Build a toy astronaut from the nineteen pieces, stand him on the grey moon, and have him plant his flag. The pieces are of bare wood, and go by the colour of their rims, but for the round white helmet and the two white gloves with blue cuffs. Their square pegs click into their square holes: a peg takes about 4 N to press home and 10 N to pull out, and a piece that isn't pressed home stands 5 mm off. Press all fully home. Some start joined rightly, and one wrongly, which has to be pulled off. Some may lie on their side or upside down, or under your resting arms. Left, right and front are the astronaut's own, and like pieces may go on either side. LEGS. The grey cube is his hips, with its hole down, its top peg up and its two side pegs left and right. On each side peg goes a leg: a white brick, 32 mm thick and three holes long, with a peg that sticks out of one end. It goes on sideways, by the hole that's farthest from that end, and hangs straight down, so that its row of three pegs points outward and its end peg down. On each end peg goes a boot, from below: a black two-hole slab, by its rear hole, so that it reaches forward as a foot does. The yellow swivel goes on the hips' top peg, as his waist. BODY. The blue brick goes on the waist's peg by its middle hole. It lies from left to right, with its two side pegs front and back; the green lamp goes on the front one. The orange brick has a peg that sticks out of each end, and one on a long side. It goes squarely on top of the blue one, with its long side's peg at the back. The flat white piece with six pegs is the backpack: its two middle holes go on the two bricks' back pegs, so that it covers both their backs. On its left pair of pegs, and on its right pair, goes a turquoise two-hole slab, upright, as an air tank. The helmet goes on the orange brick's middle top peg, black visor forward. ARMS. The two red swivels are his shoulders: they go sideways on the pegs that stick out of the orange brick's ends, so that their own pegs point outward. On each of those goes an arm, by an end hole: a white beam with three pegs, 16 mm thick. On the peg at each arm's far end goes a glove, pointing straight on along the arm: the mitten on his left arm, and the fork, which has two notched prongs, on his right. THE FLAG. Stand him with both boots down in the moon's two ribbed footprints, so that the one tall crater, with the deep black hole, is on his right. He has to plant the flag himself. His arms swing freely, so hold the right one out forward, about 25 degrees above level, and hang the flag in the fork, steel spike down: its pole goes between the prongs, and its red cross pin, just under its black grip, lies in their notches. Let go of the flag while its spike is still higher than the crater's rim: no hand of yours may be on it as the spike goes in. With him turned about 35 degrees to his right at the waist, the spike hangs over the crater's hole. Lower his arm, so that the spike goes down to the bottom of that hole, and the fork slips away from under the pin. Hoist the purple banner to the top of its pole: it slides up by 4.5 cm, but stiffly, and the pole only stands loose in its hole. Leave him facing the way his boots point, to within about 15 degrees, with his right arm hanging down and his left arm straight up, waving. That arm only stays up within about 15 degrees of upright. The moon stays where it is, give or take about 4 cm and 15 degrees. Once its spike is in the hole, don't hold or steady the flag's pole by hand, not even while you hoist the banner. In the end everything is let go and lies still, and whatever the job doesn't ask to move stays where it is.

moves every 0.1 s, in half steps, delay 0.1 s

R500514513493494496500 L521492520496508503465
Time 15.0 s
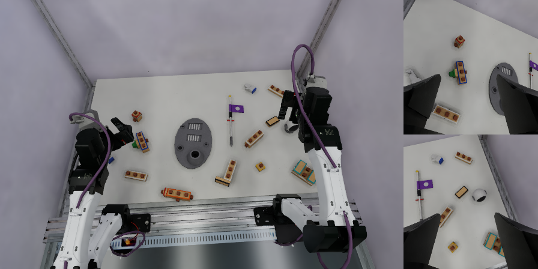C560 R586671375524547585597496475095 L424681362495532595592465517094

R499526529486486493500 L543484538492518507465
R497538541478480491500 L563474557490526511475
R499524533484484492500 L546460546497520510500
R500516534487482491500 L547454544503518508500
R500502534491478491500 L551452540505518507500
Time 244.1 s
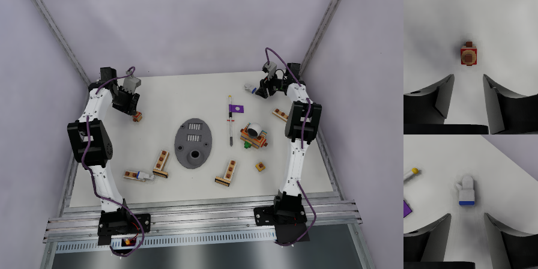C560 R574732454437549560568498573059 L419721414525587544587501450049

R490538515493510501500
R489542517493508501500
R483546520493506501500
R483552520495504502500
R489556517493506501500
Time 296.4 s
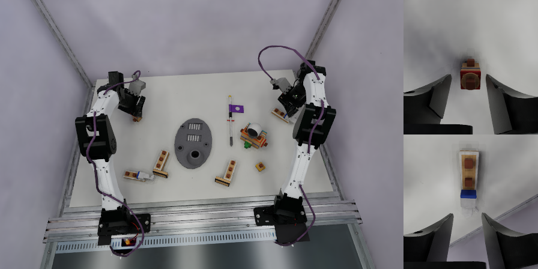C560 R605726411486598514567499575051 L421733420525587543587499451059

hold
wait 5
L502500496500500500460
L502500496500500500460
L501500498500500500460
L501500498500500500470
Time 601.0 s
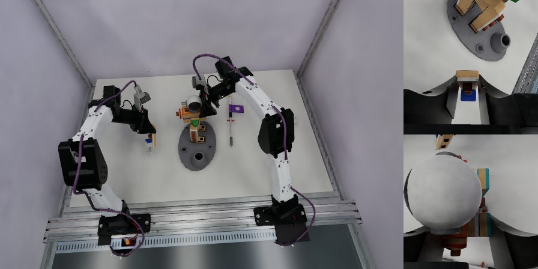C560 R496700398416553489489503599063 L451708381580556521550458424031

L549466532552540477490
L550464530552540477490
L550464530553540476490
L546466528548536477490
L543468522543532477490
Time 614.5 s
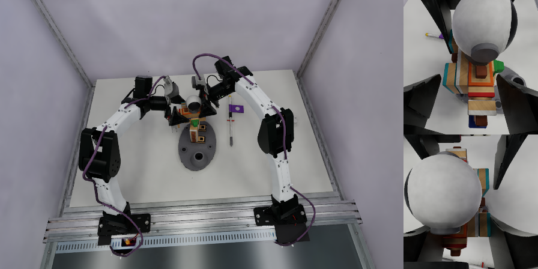C560 R496700397416553488488503599063 L486699396596527512513496401093

L499504502497500501460
L499504502497500501460
L498504504499498502460
L498504504499498502460
L498504504499498502460
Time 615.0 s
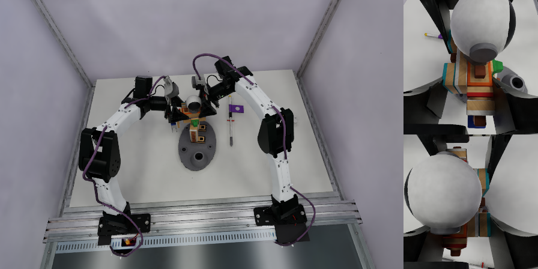C560 R496700398416553488488503599063 L486699396596526511513495401063

L498504504
L500504504
L500504504
L500504504
L498504504
L498504504
L498504504
L501504503
L501502503
L498502504
L498502504
L498504504
hold
R502500492498498499522
R504500484495496497522
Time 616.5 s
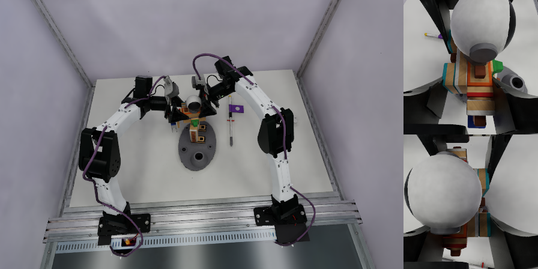C560 R496700398416553488488504599063 L486699396596527511513495401063

R522488489496496498521
R544480502
R558472510505498496500
R562466510505498496500
R566478512502500492500
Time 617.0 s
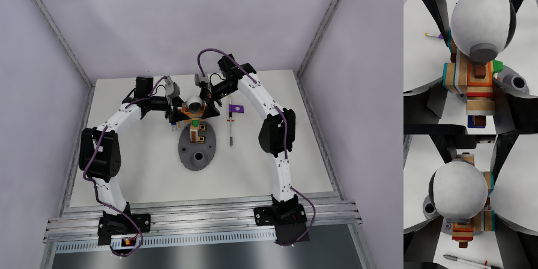C560 R499694396415550485486506599085 L486699396596527511513497401063

R566494512501498489500
R564510524503500486500
R563522539511504483500
R563546548510508476500
R562560550510510472500
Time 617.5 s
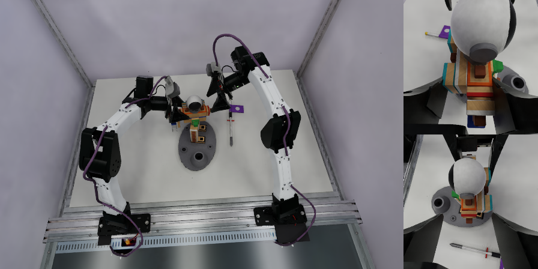C560 R508686396413547485487509599085 L486699396595528512514495401063

R565568558512512468500
R571580564512516463500
R587588572511520456500
R597596577511524452500
R583592570510518455500
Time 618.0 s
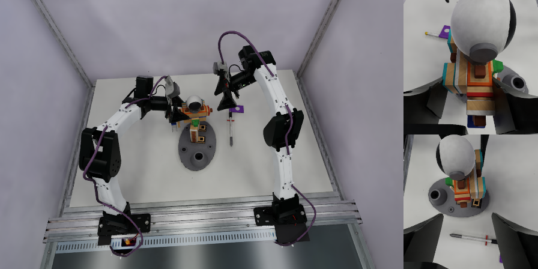C560 R516688400415552490495511599085 L486699396595528512514495401063

R588594570508520454500
R594598571507522452500
R606596573508524450500
R619592575508528450500
R624596573506528449500
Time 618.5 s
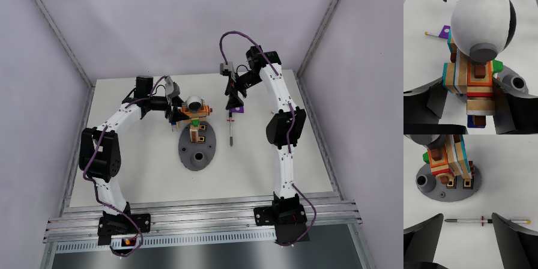C560 R527696407422562498508513599085 L486699396595528512514495401063

R599588560505522455500
R599592556503520454500
R605592554502522452500
R621594558503524450500
R607586551502520456500
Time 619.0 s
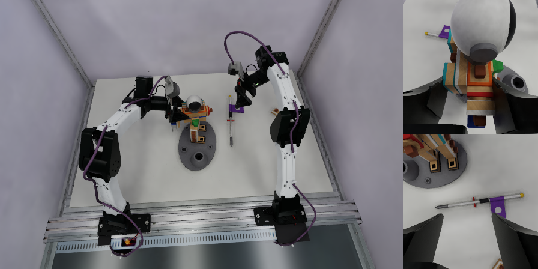C560 R539702412430571506522513597085 L486699396595527512514495401063

R614586550502522454500
R617586547502522454500
R627588546499524450500
R638590547497528449500
R617578540499522454500
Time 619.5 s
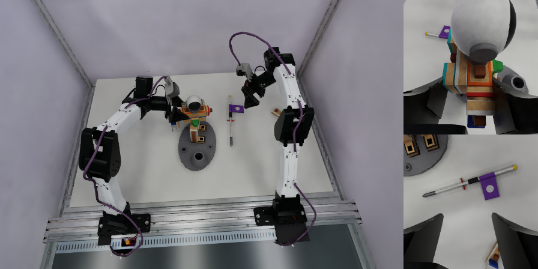C560 R552708416440579512535512593085 L486699396596527512514495401063

R618574536502522454500
R622568534502520452500
R636570534499524450500
R645564532500526448500
R652566529498528447500
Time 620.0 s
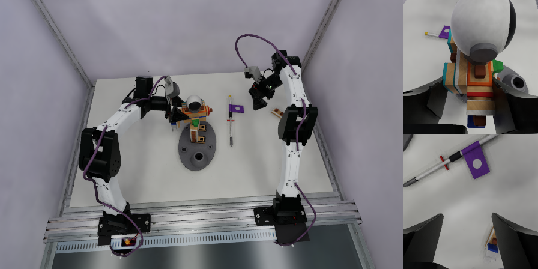C560 R565716418452586515548512587085 L486699396596527512513495401063

R645564528500526448500
R623558523500520453500
R610558518498516456500
R599556513496514460500
R596554511495512461500
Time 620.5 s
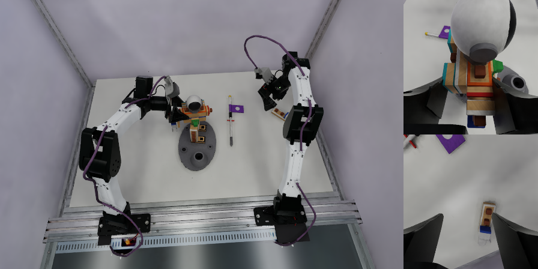C560 R580719420464591520560507579085 L486699396596527512513495401063

R592556509494512463500
R588554509493510465500
R583552509495508466500
R581548508495508466500
R579544509497508467500
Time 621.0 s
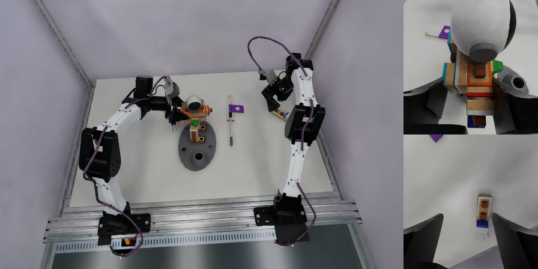C560 R585722419469593519565506576085 L486699396596527512513495401063

R580544507497508467500
R575544507496506469500
R570542509496504469500
R564538511498502470500
R560536511498502470500
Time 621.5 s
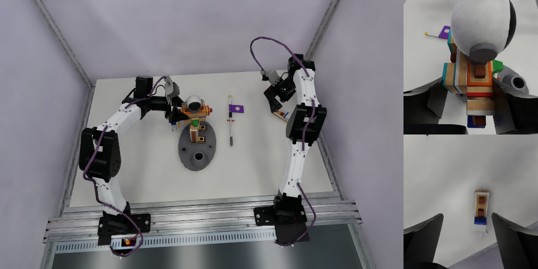C560 R588723419471594519567506574085 L486699396596527512513495401063

R560536511498502470500
R560534511498502470500
R556532509497500471500
R551522506498500474500
R541508503500500478500
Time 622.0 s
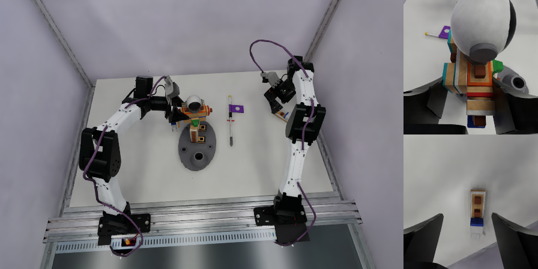C560 R591727420475595518568504573085 L486699396596527512513495401063

R529492504503500481500
R519488503505500487500
R511488501502500492500
R504488497
R498488495
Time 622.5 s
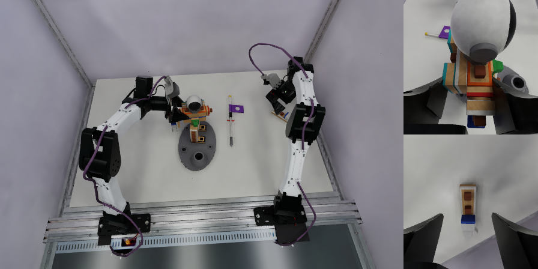C560 R596729421483597518568498573085 L486699396596527512513495401063

R496488495
R495488497
R495488497
R495488497
R495488497
R495488497
R496490498
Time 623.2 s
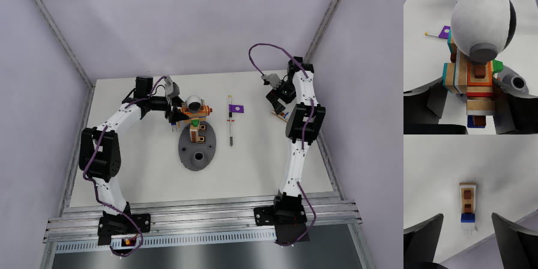C560 R596729420484597518568498573085 L486699396596527512513495401063

R498494499
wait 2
R496504500
R497504501
R497504501
R500504500
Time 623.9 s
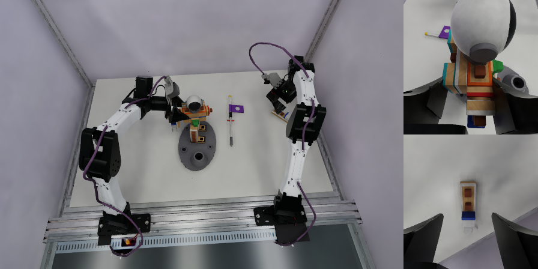C560 R596727420484597519568497573085 L486699396596527512513495401063

hold
hold
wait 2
R498518508501500498475
R499534515502500496475
R497550519502500496482
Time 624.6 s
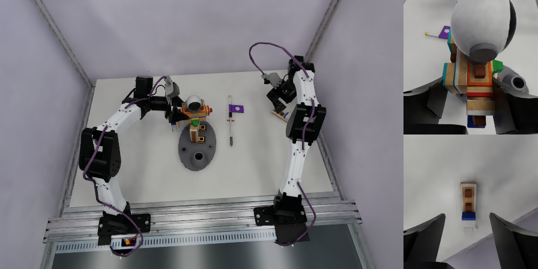C560 R596727420484597519568497573070 L486699396596527512513495401063

R500560518
R498558517
R496556516
R494554512
R493554510497502496500
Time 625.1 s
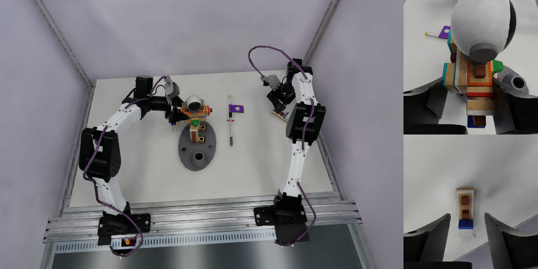C560 R596732422484597521568496573061 L486699396596527512513495401063

R490554506495502497500
R492550507495502497500
R493552505495502497500
R495556502493502496500
R494562499490502497500
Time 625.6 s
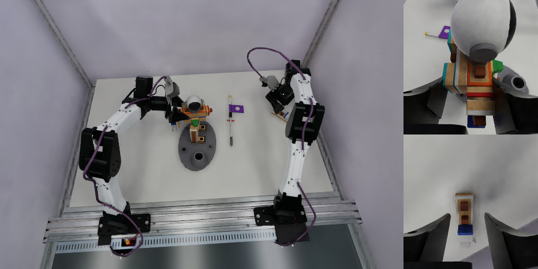C560 R595734423484596522568495573061 L486699396596527512513495401063

R495558497490500497500
R495556497490500497500
R496550498493502496500
R496548498493502496500
R496548498493502496500
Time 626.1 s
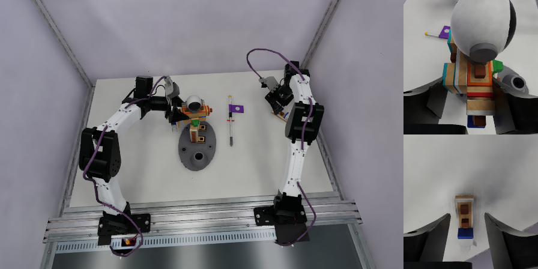C560 R595736423484596521568496573061 L486699396596527512513495401063

R496542498493500496500
R496540498493500496500
R500532496494500499500
R502516496
R505502498
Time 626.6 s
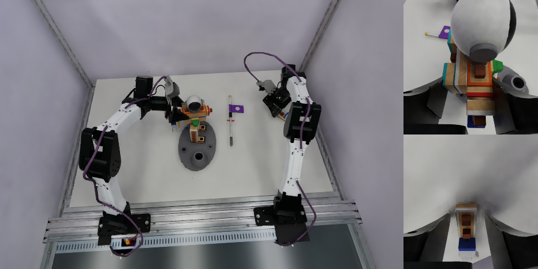C560 R594741423485597518568497573061 L486699396596527512513495401063

R505502498
R503502499
R504502497
R504502500
R503502499
R503502499
R503502499
R503502499
hold
R503502499498500499460
R500502500498500499460
R502502501501500498460
R503500504501500498470
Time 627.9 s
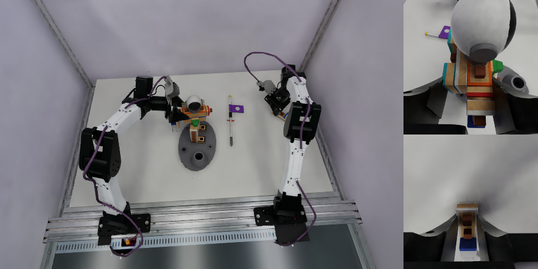C560 R594742422484597517569498573031 L486699396596527512513495401063

R503502504501500498470
R503502504501500498470
R503502504
R504500505
R504500505
R504502505
R503500504
R503500504
R503502504
R504500505
R503500504
R503500504
R503500504
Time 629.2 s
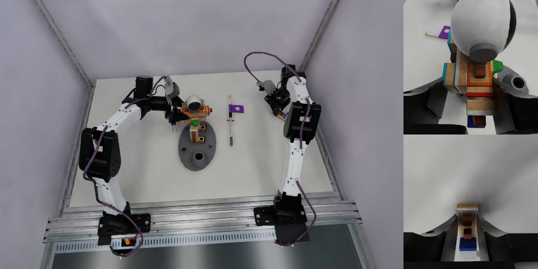C560 R594742422484597517569498573031 L486699396596527512513495401063

hold
R503500504
R498480495497500501490
R497458485493500501490
R492436489495504504490
R488412492501508507490
R465416480495518518490
R442432468491530527490
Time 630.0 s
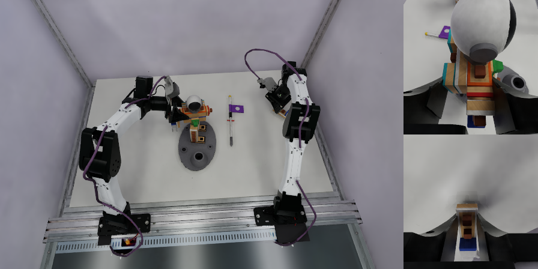C560 R595737425486597518570497572031 L486699396596527512513495401063

R423452453481536537490
R409462446478540543490
R400456446477540544490
R394452448474542545490
R395438450475542543490
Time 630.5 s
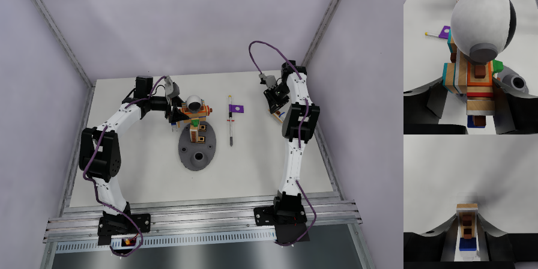C560 R587736420475596514582513555031 L486699396596527512513495401063

R397428451475542543490
R401424449473542543490
R401418447473542543490
R401410447472542542490
R401400451472542542490
